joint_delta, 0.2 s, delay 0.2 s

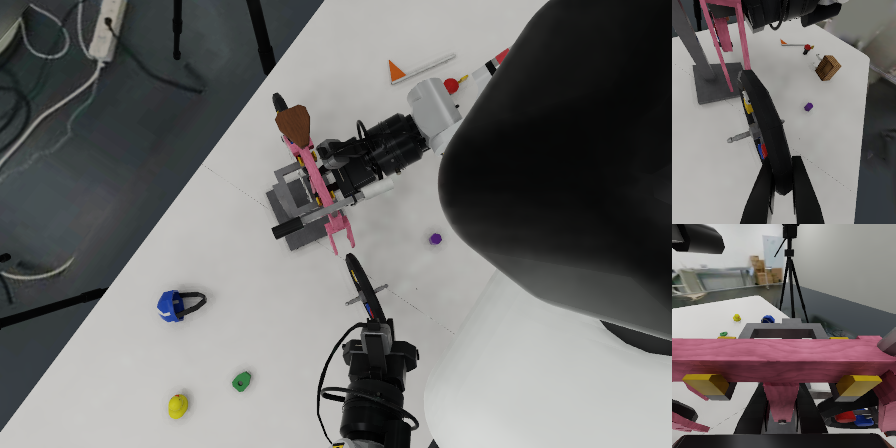R joints -33 -50 64 -96 132 13 80, 321 -33 171, 48 81 -34, 86 -52 0, 22. L joints 7 68 -55 -127 -27 3 32, 86 109 154, 34 -79 -51, -79 -53 30, 16. Camera 187 109 928, 9 -13 -99, -82 -57 0

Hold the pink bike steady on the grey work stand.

R500500500500500500499478 L453486478524512506494484
